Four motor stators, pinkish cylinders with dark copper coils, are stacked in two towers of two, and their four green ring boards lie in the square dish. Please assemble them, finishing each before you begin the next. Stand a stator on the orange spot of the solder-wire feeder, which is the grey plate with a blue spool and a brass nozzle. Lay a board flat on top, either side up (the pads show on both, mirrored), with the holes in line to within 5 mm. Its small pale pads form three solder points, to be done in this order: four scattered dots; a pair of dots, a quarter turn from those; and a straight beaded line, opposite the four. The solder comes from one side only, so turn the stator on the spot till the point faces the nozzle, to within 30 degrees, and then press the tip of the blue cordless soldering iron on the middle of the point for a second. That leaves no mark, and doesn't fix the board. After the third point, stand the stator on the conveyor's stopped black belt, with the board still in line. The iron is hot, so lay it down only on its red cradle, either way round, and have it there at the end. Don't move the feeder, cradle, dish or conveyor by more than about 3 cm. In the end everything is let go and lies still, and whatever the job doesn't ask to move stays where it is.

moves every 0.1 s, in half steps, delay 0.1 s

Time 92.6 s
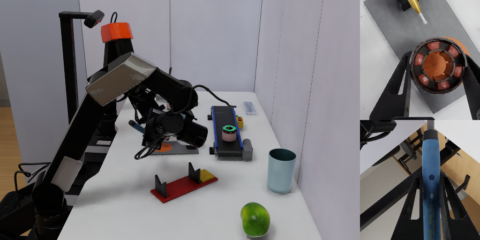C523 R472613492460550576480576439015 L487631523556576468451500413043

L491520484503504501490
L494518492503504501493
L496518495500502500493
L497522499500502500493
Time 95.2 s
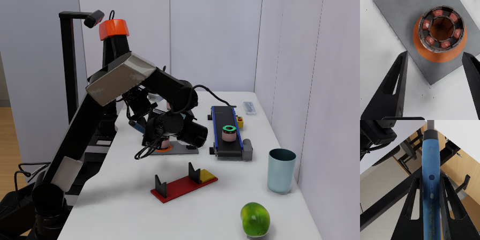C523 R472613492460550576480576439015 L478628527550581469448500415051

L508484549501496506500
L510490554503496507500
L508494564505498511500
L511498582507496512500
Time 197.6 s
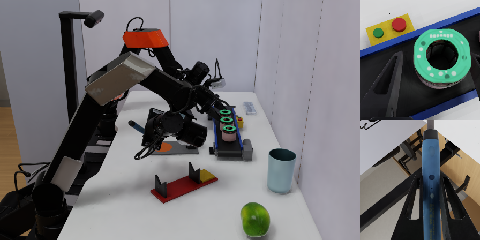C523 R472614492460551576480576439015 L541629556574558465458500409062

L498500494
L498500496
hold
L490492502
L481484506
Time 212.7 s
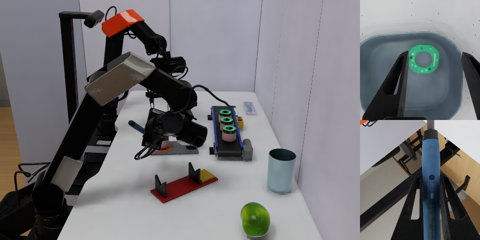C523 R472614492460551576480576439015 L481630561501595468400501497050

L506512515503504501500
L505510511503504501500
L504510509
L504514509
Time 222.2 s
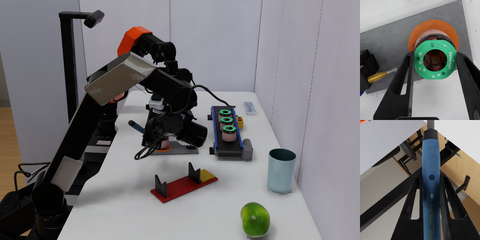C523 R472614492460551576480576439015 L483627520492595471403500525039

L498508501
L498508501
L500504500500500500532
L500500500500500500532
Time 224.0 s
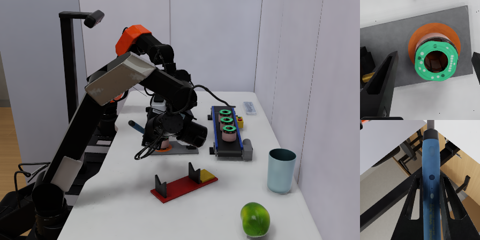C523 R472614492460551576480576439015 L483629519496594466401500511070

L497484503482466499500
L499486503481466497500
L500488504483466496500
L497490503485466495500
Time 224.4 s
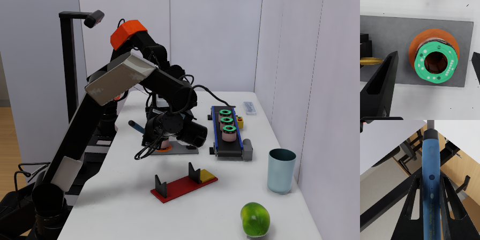C523 R472614492460551576480576439015 L484628519506589456401499485070

L497490503484466494500
L496494502484468494500
L496498502484466494500
L496506502485466491500
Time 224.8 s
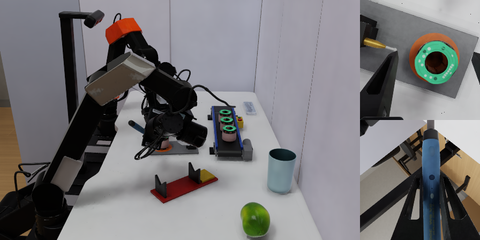C523 R472614492460551576480576439015 L485627519521584450408500460070

L494510502485468491500
L494514502486468493500
L494516502488468492500
L494520501489468489500
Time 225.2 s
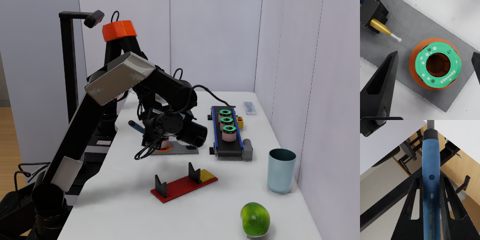C523 R472614492460551576480576439015 L486630520541576451424500435070

L494522501491468489500
L493524499491468489500
L493528499492468491500
L493530499495468489500
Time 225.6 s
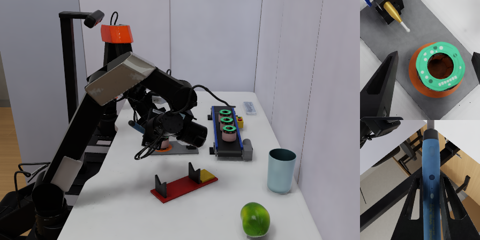C523 R472614492460551576480576439015 L486631520558569456440499420070

L493530499497468488500
R510500518 L492526497495468489500
R519500533 L492524497497468488500
R524502551 L494518496501478491500
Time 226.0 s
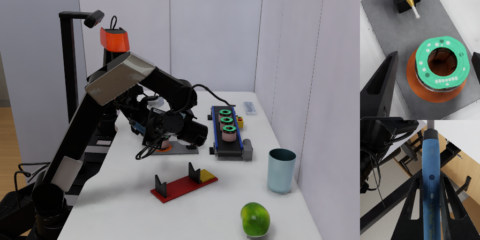C523 R473613493461551577479576439015 L486634521574561470463499407070

R524504551 L493516494503490497500
R521504545 L497510497502494499500
R518502536 L499506498501494497500
R511506530 L499504498501496497487
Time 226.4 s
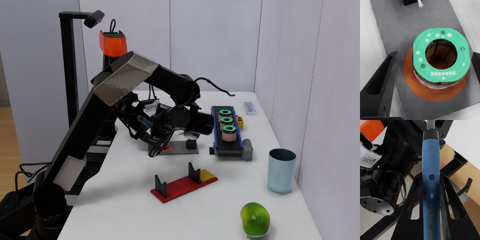C523 R477614502461551577479576439015 L486636521578558477472500404070

R506508524 L499506498500500500487
R502508521 L499504498501500502493
R501508517
R501508517
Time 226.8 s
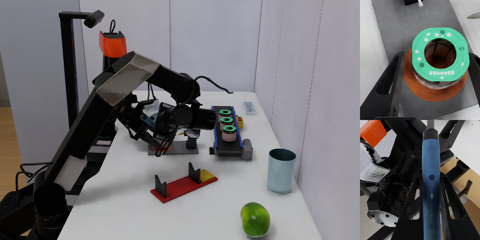C523 R479615506461551577480577439015 L485636521579558478473500404058

R500508515
R500508515
R500506511
R499504507 L500502500500500500478
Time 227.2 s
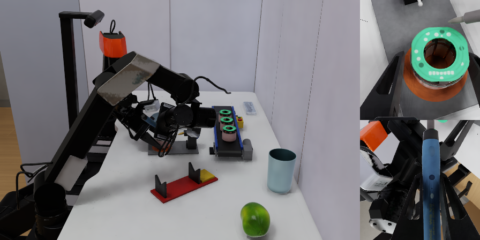C523 R479616509461551577480577439015 L485636521579558478473500404058

R500502504 L500502500500500500478
L501502502500500500487
L501500502500500500493
L500500500500500500493
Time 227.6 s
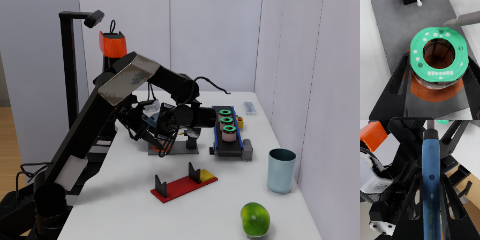C523 R479616509461551577480577439015 L485637521579558478473500404043

L500500500500502500493
hold
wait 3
R497506503
R496510506
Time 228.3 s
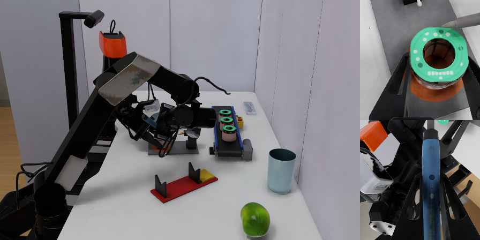C523 R480617510461551577480577439015 L485637521579558478473500404043

R495508504
R498508501
R499508498
R499510498
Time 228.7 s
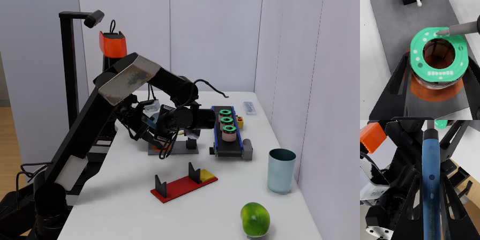C523 R479618510461551577480577439015 L485637521578558478473500404043

R499510498
R499508498
R499506498
R499506498
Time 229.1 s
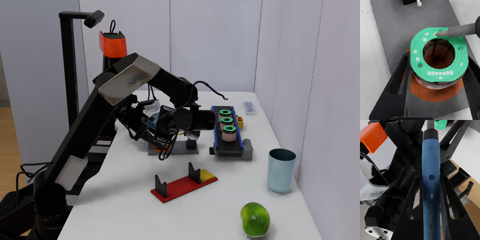C523 R479619511461550577480577440015 L485637521578558478473500404043

R499506498
R499506498
R499504498
R499504498
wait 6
R504500500
R508496503500500496490
R512490503501500493490
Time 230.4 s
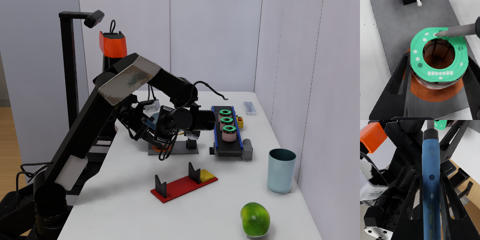C523 R479619510461550577480577440015 L485637521578558478473500404043

R512486503503500492490
R510478502504500490490
R508470503506502489490
R500466489507502491490 L500496500
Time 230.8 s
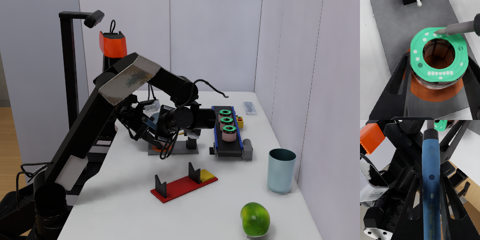C523 R480619510462553576483577438015 L485637521578558478473500404043

R490460476506500493490 L500492500
R479466461505502496490 L500488500
R474470455505502496490 L500486500
R483476470506502498490 L501478502
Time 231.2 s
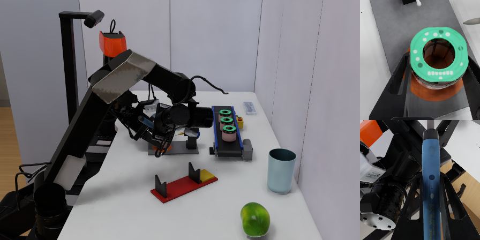C523 R477615505463553576485577439015 L485637521578559478472500404043

R496480491506502498490 L503474501
R502484504506502498490 L502470499497506497490
R502484506506502498490 L502472499497514497490
R502484504507502495490 L503476501497524497490
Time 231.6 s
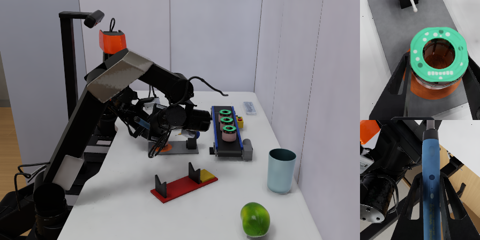C523 R476615502463553576484577438015 L485634520576559474468501405043

R502486504505502496490 L504484505499532498490
R502488504 L508486508497536497490
R501492502 L508486509497536497490
R501494502 L509486511497534497490
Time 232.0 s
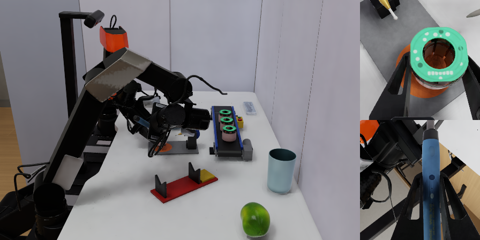C523 R476613502464552577485578440015 L483633519564560452440501420043

L510486509497534497490
L510488509497534497490
L510490509497534499490
L510490509497534499490
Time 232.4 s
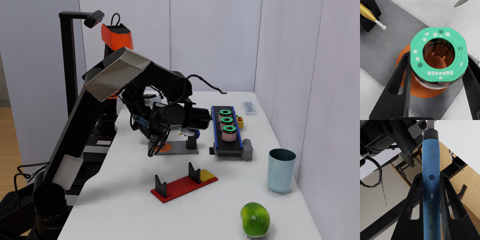C523 R476613502464552577485578440015 L482633518547560435419500441043

L512490508497534499490
L514490507499534498490
L514492507499534498490
L515490505497534497490
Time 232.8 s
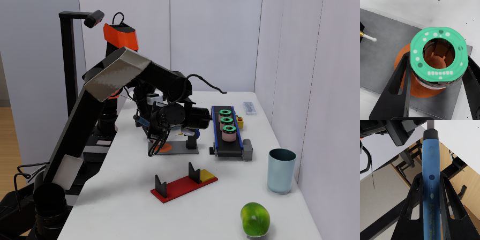C523 R476613502464552577485579440015 L481633519529559425407499464043

L513494505499534498490
L513500505500534500490
L512498503500534500490
L515502505502526499490
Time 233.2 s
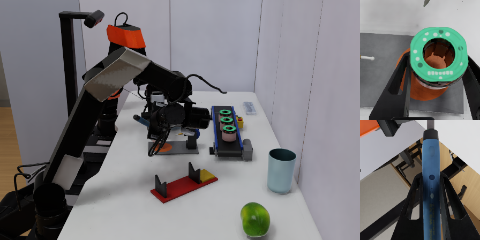C523 R476613502464552577485579440015 L481631519506558419400500492043

L514504503502518499490
L510512502500508500490
L507518501
R505506511501498506490 L505518502
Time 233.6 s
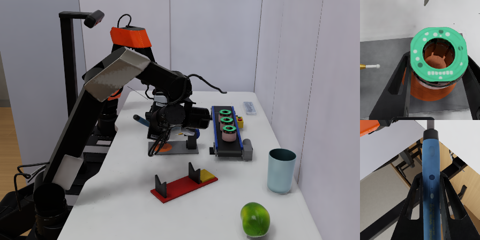C523 R476613502464552577485579440015 L482633519497557418400500504043

R510510519498498510490 L503514503
R512516523497500512490 L505508502
R510514518498500510490 L504504500
R507510512498498505490 L503504501
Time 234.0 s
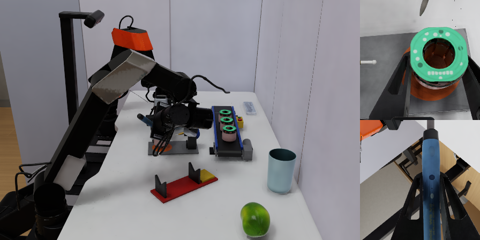C523 R478615506461551577480577439015 L482635519497558418400499504043

R507508510 L503504501
R505508511 L503504501
R505510511 L503504501
R505510513 L503504501
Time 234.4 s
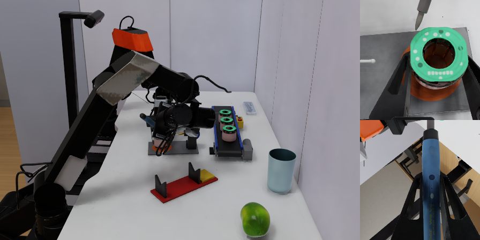C523 R479615508460551577480577439015 L482636519497558418400500504043

R504510509 L503504501
R502506504
hold
L504498500
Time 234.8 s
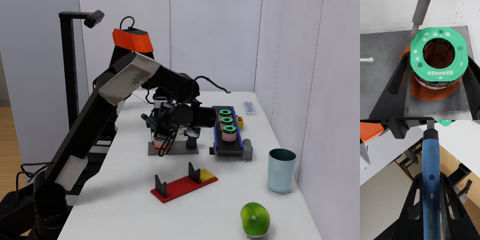C523 R479616509460551576480576439015 L482636519497558418400500504043

L504498500
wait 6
R497506503
R494510507
R492512506
R493510503
R496508502
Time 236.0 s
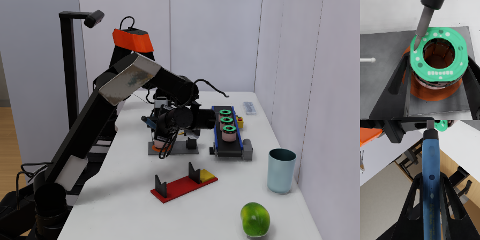C523 R479618510461551576481577439015 L482636519497558419400500503043

R496508500
R496510500
R496508500
R496506500
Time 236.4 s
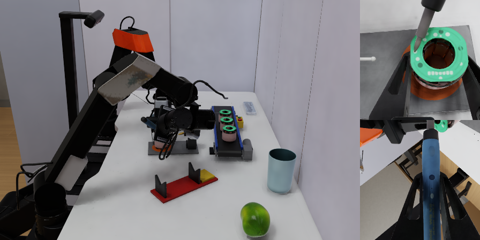C523 R479619510461551577481577440015 L482636519497558419400500503043

R496506500
R496506500
R496506500
R497506499
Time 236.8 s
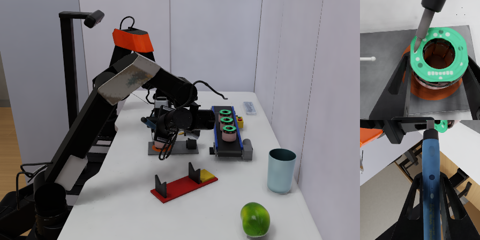C523 R479619511461550577481578440015 L482636519497558419400500503043

R498504501
R498504501
R498504501
R498504501
R498504501
R498504501
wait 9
R503500501500500500490
R507496501501500497490
R510492502502500495490
R512488503502500490490
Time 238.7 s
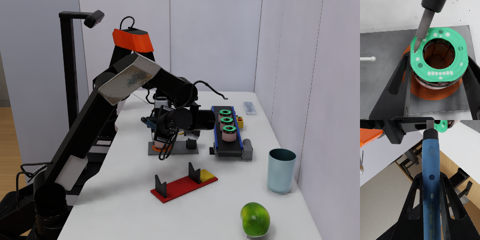C523 R479619511461550577480577439015 L482636519497558419400500503043

R510478502503500488490
R507472501505502487490
R509472501506502489490 L498500501500500500528
R507476501507502491490 L496502502503500501528
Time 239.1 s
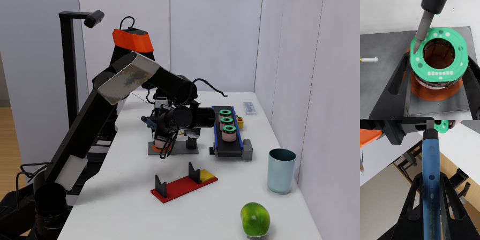C523 R479618511462552577482577439015 L483635519498557418400501503050

R507482501508500492490 L496506502503500503519
R506482499506500493490 L497510503
R508482499506502493490 L497510503
R509480501505502491490 L497508503
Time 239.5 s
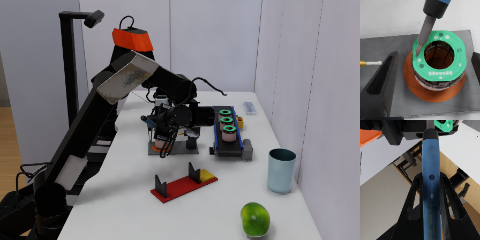C523 R479618511462552576482577439015 L483635519498557418400501503069

R506484499506502493490 L496504502
R504490498 L498502501501492502500
R502496499 L500502500500484500500
L500500500500474500500
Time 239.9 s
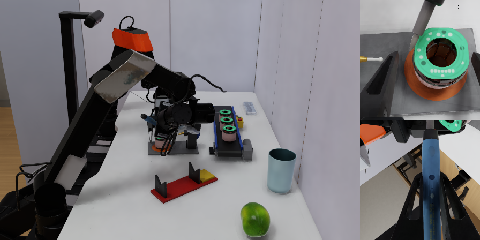C523 R480616511464551578484579441015 L484636519502558418400500497069

L497498499499468498500
L493496499499464498500
L490496498499464498500
L490494498499466498500
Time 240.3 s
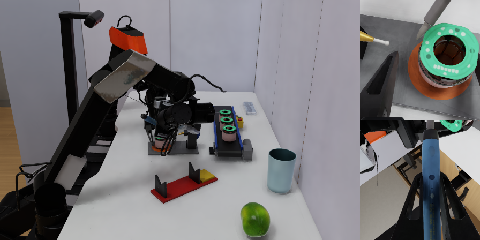C523 R480615511464551578485579441015 L485637520521558422404500474069

L492494497497466499500
L492496497497466499500
L490496498499466498500
L490498496500466500500
